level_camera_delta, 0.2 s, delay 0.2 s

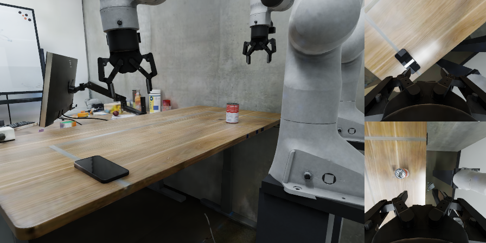R 352 -53 1102, 2 100 -1, 78 -2 -63, 85. L -135 49 619, 9 99 6, 98 -10 18, 85. Camera 256, 0 20 98, 100 0 0

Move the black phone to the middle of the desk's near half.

L453551481500469495500
